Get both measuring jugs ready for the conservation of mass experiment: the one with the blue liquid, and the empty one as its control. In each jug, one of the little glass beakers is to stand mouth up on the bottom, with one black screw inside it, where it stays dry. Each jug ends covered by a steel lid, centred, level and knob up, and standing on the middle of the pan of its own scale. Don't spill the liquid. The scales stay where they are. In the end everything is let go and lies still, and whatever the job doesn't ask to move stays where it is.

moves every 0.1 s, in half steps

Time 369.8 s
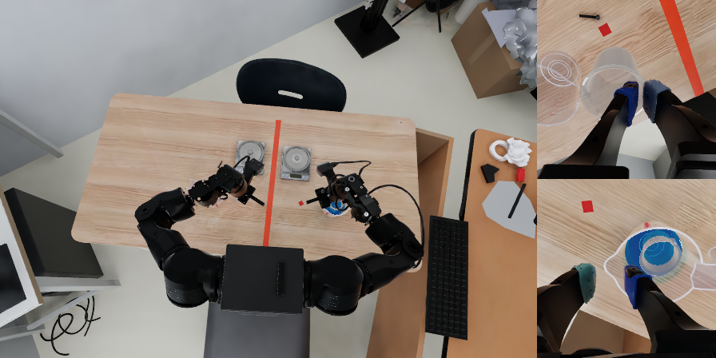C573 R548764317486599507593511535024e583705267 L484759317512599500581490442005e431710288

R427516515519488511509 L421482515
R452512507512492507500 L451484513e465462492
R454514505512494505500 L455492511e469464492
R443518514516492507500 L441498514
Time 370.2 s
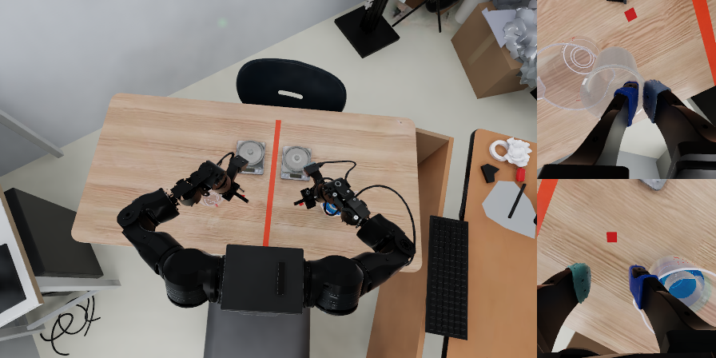C573 R537767320481597517590511541029e580709268 L473758319512599500581490442005e423704285

R425524511519486511500 L419500517
R456516505510492507500 L449500513
R460516504510494507500 L466500508
R449520515516492507500 L472500508
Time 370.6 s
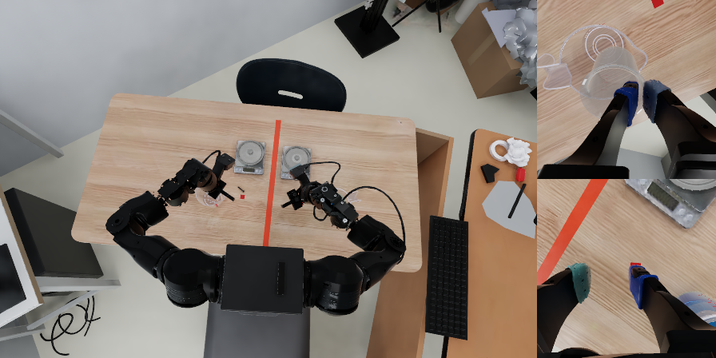C573 R526770322473593527586511549029e576713269 L464758320512599500581490442005e419701281

R431528512517488509500 L461502510
R430528510517488511500 L473500510
R437528512519490509500 L490498503
R437528512519490509500 L498496502
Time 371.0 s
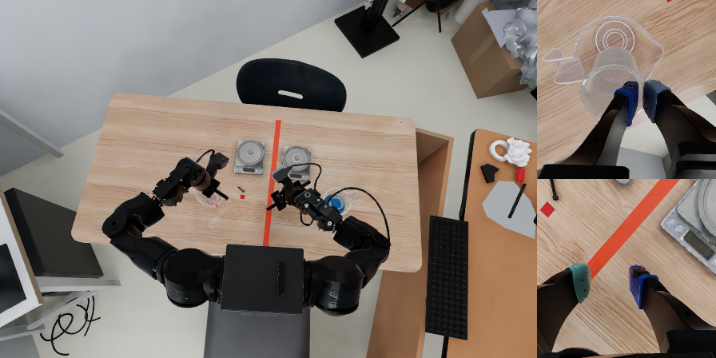C573 R512775325464586537581509558029e569719271 L460759321511599500581491442005e418700280

R433528512519490509500 L498496502
R435528512519490509500 L496496504
R435530512517490509500 L496496504
R439530512516490507500e446530497 L498496502
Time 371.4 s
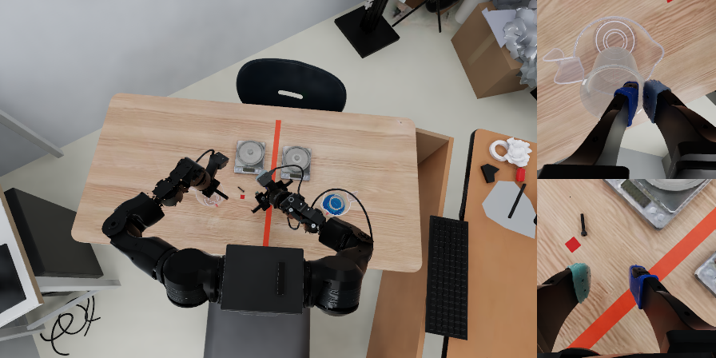C573 R497779328455577545575506566029e560724272 L460759321511599500581491443005e418700280

R445528511516490507500e447526493
R454524509512494507500
R469518512510498503500
R480512507506498502500
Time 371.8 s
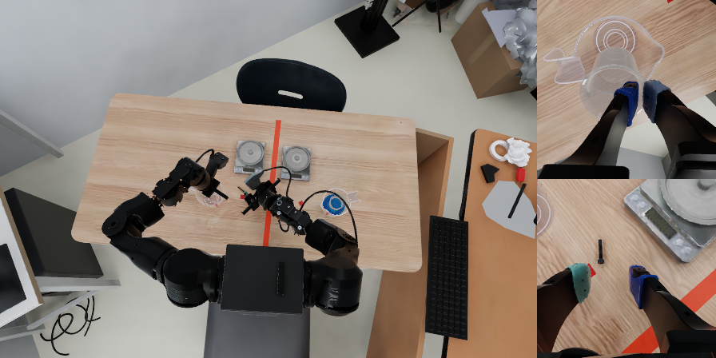C573 R488783330449570550572503569029e552728272 L460759321511599500581491443005e418700280

R482512505504496502500
R484512507504498502500
R484510505504498502500
R488508505
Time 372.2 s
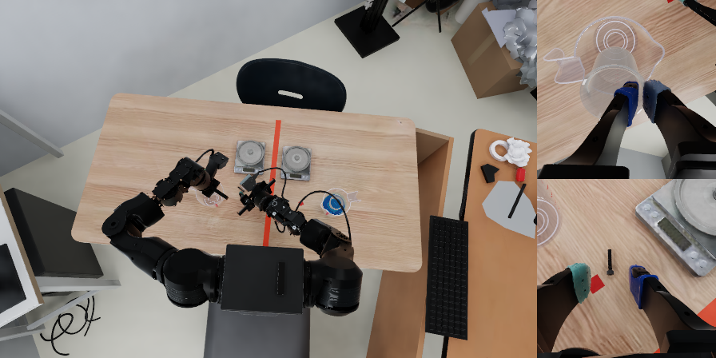C573 R484785330446567551570503571029e548728273 L460759321511599500582491443005e418700280

R490508507504498500500e482506495
R490506507506498500500e482506493
R490506507504500504500
R494508504
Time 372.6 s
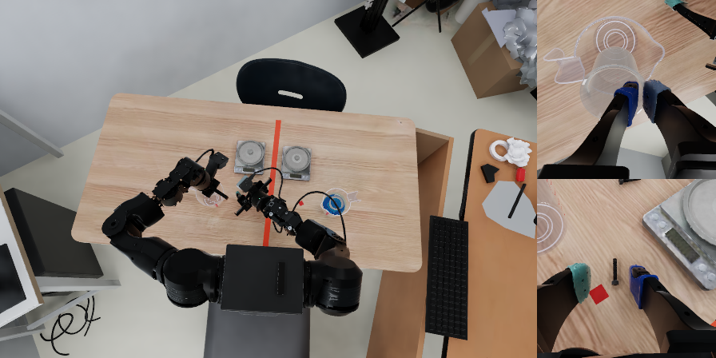C573 R481786331444565552568501573029e545729272 L460759321511599500582491443005e418700280

R500506504
R502500504
R502500504
R502500504
R502500504
R504500504
R504500504
R502500504
hold
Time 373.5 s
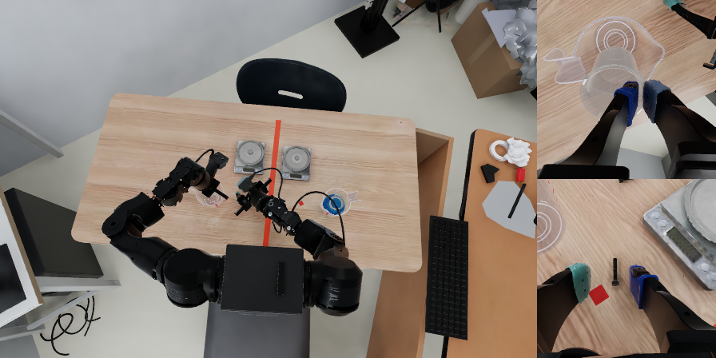C573 R481786331445565552569501573029e544729272 L460759321511599500582491443005e418700280

hold
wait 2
R500512502500500500493
R502522502500500500493
R504524502
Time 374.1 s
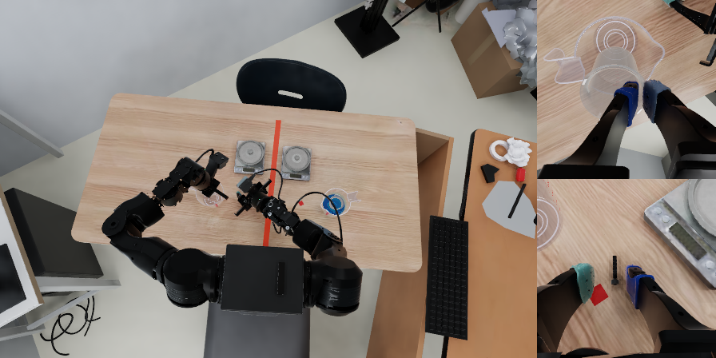C573 R481789331444565552569501572023e542729273 L460759321511599500582491443005e418700280

R504520502
R500514504
R502514502
R502514502
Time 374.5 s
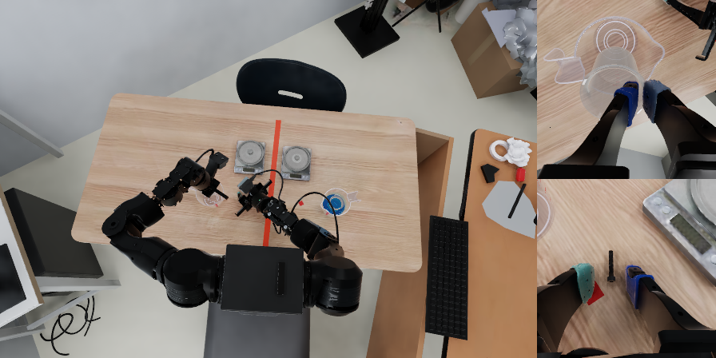C573 R482792331445565552569501572023e540729273 L460759321511599500582491443005e418700280

R502516502
R500514502
R500508500500500498478
R502506498500500498478
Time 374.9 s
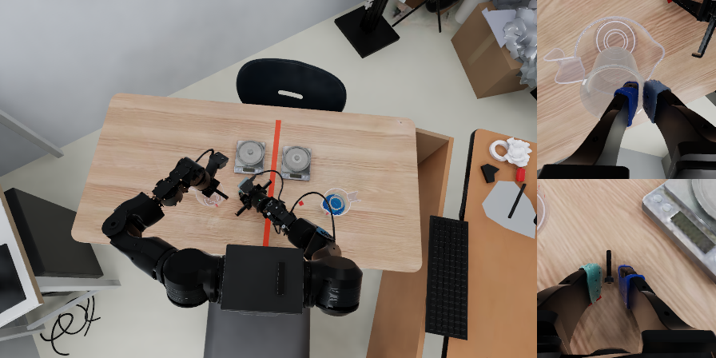C573 R481793332444564553570501572009e538729274 L460759321511599500582491443005e418700280

R502504498500498498490
R502504498500498498495
R502504496500498498495
R502504496498500498495
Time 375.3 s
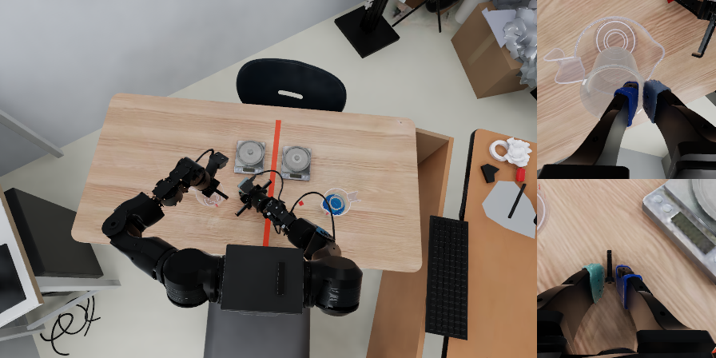C573 R481793332444564553569501572007e538729274 L460759321511599500582491443005e418700280

R502504498
hold
R502504498
R502504498
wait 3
R508482500 L498518500
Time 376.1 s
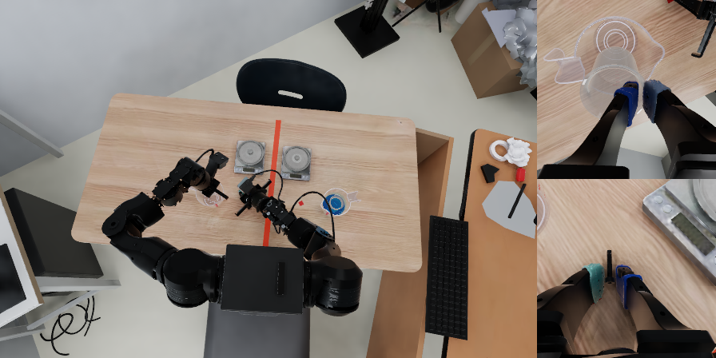C573 R481793332445565552569501573007e539729274 L460759322512599501582491443005e418700280

R512462497498502498495 L494536498
R532452494494506498495 L494548496
R544450491490510499495 L500552492
R556452495488512499495 L502550494
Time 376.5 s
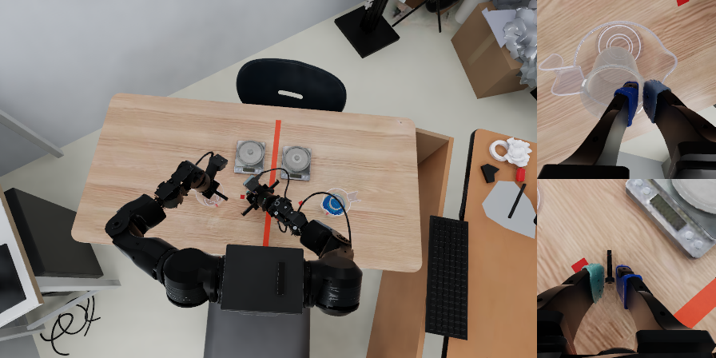C573 R490788329451573548572502569007e550728271 L459766322512599502582491444005e419703279

R556454493488512499495 L500550494
R556454493488514497495 L502550494
R558456492488514495495 L502550494
R536466498494508498495 L502536494
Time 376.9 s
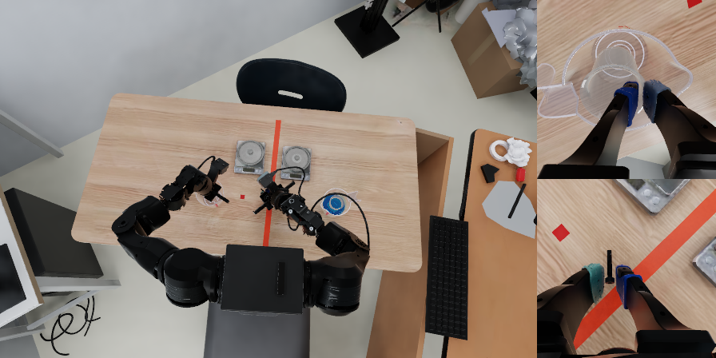C573 R503782327461581544578505562007e560726268 L459774322512599501582491444005e421706280

R538466498494508498495 L500528494
R552464493488512497495 L502526496
R564458494488516495495 L502530494
R540468500494510496495 L502522494e510520495
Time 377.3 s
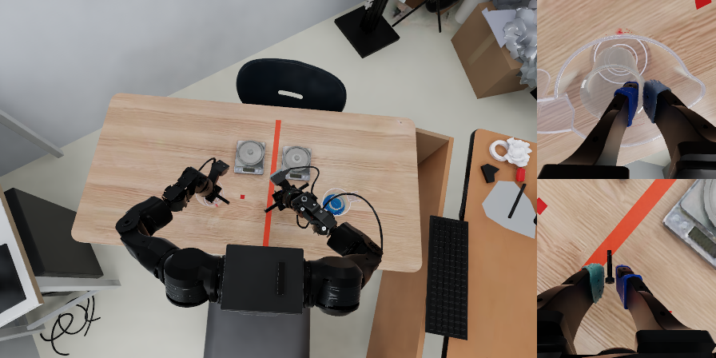C573 R514778324469587537583506555007e567723266 L459779322512599501582491444005e422708280

R536466500494508498495 L502518494e510518495
R550464495490512495495 L504516496
R568456500490514493495 L502518498
R542466505496510496495 L502514498
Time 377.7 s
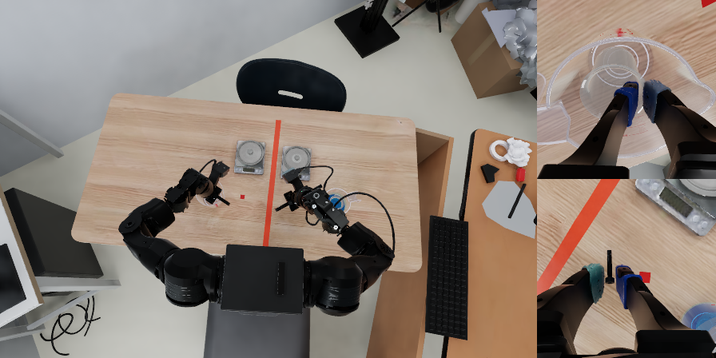C573 R525773321476593530588507547007e572719265 L459781322511599501582491444005e423710279

R540466504496510496495 L502508496498502500514
R550464497490510495495 L502506496498502500510
R566458498490514493495 L504506496498502500506
R544466505496510494495e516486493 L504504496
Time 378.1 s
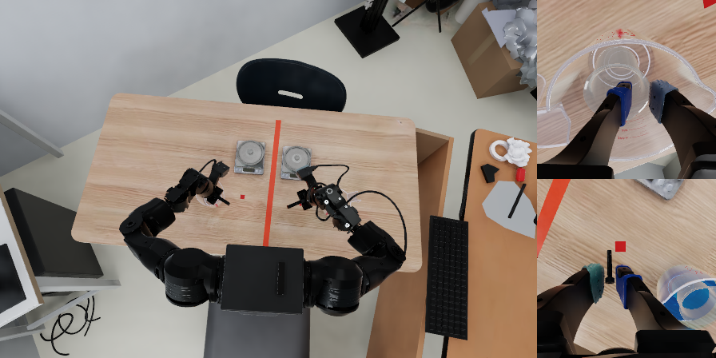C573 R536768319484596521592506539007e577715264 L459782322512599501582491444014e423710280

R542470501494508496495e514488493 L504504496
R550470497490512495495 L502504496
R566468494487514491495 L502502496
R544472503496510494495
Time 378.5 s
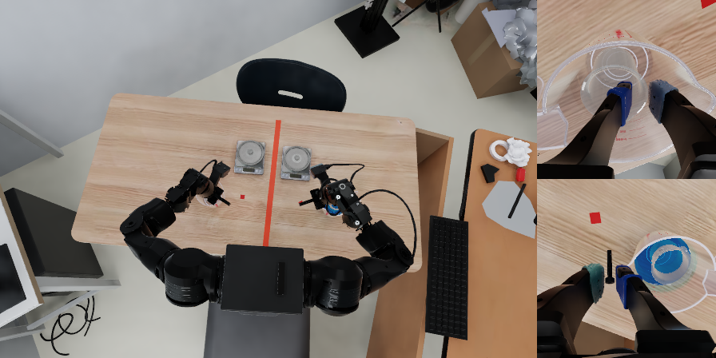C573 R547764316491599512595505532007e580711263 L459782322512599500582491443014e423710280

R544482505496508494495
R544490499492510495495
R550490501494512494495e518472503
R540490502496508496495e516470503
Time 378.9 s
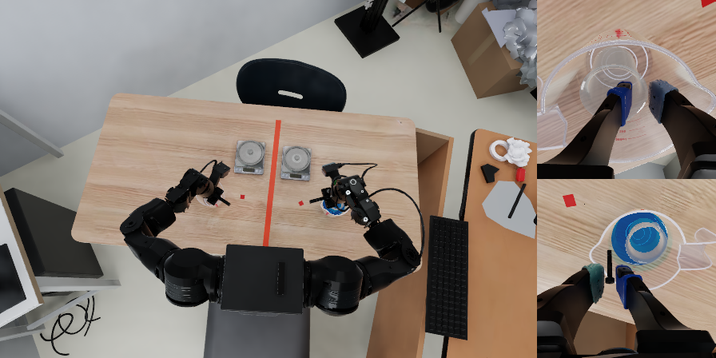C573 R555763315495600505597503526007e583708263 L459782322512599500582491443014e423710280

R534494502496506494495
R514496505
R510500505500502500495
R510504503500502500495
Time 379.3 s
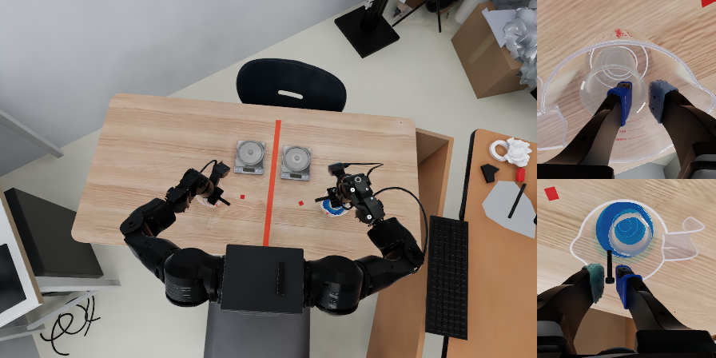C573 R559763315498600502597502522007e584706264 L459782322512599500582491443014e423710280

R514504503500502498495e506486506
R512504503500502498495e506484506
R514504505502502498495
R510504505502504498495
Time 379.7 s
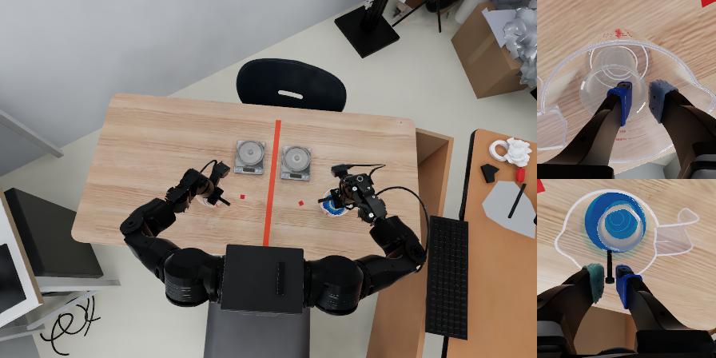C573 R562765313500600498598501521007e584704264 L459782322512599500582491443014e423710280

R508502505
R502500506
R498498508
R498498508
R498498508
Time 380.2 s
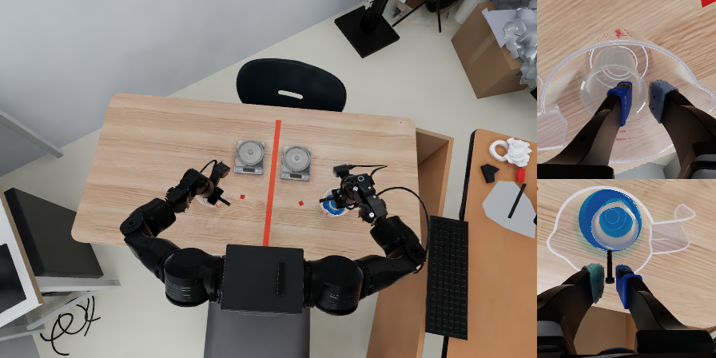C573 R563765313500600498598500519007e584704264 L459782322512599500582491443014e423710280

R496498508
R496498508
R496498506
R498498504
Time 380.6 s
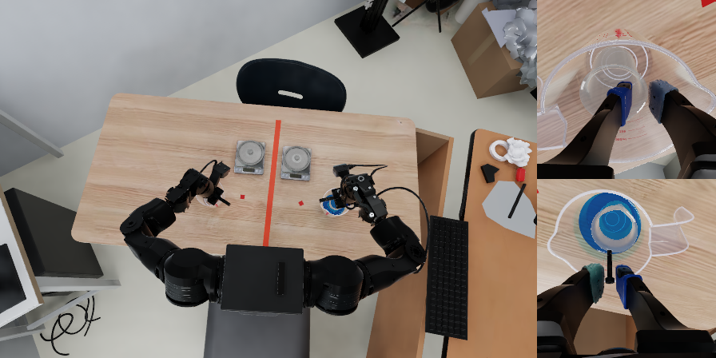C573 R563765314500600499598500519007e584704264 L459782322512599500582491443014e423710280

hold
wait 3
R498516500 L498480500
R498534500 L498460500
R502546498 L498438502
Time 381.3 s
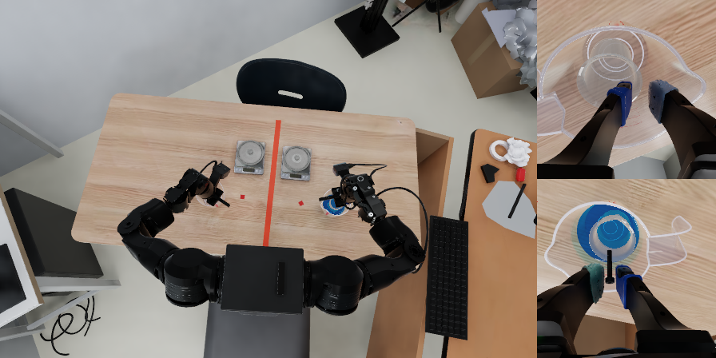C573 R563768316500600502598500520007e584705265 L459778320511599498581490443014e422709279

R500552494 L501422510
R502540494 L503436510
R500534494 L504452534510498497500
R500534498 L503460556512496497500
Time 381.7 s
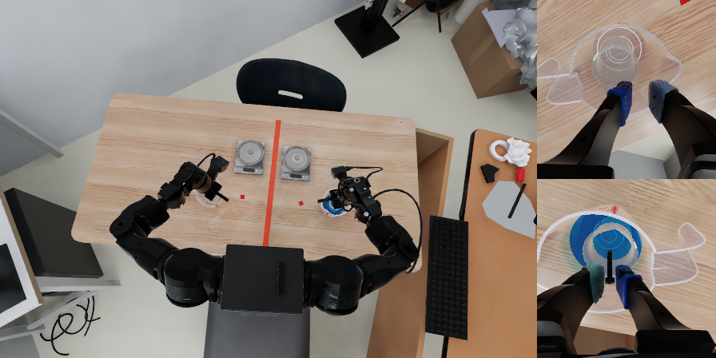C573 R563775316500600501598500519007e582708266 L459768324511599502582492443014e420705280

R500528496 L501468554510496497500
R502526494 L502488558510494497515
R502526496 L502502568512494497515
R498528496 L503506574514494497509
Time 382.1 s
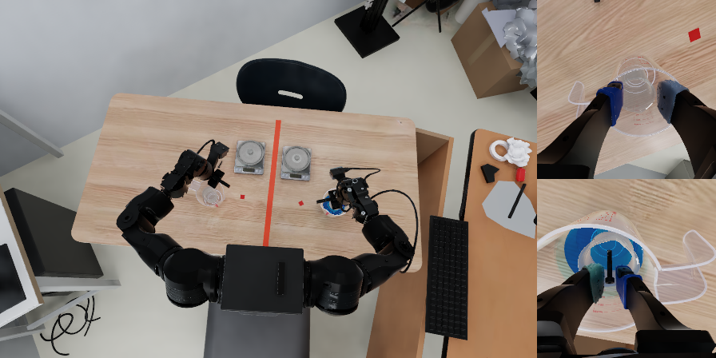C573 R563779317500600501598500519007e580710267 L460766335513599509583494444028e424706284

R500518494496500500514 L500522568516492497500
R502510494496500500505 L498540562516492495500
R502506494 L497546554514494495500
R500504496 L496550538512494497500
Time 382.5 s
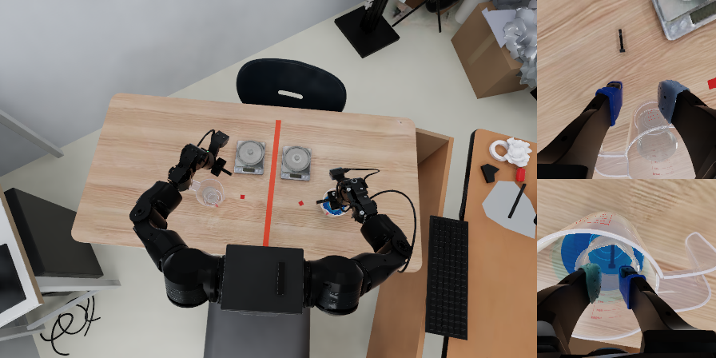C573 R563781316500600500598500520012e579710267 L461772348515596521585498447029e430709288

R500502496 L498548526510494499500
R500504496 L497544518506496500500
R500502496 L497534516504496500500
L495526514504496500500
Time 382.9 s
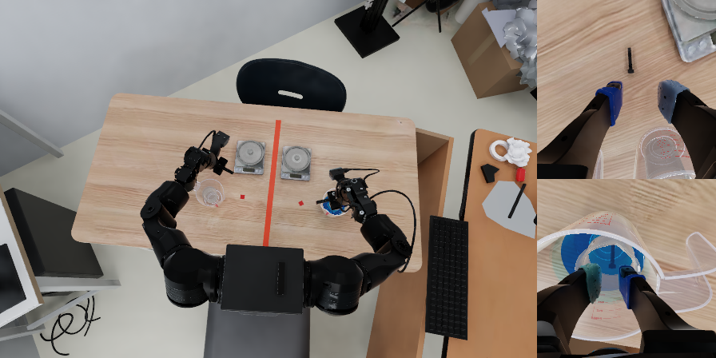C573 R563781316500600500598500519012e579711267 L461780352515595526586500449029e435712290

L496516508
L498514504
L498514506502498500500
L498514508504498500500
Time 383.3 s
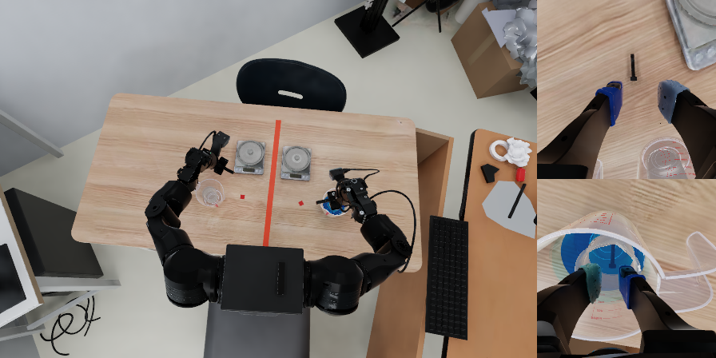C573 R563781316500600500598500519012e579711267 L461783354515595528587501450029e437713291

L496514506
L496516504502500498500
L498514506
L498508502
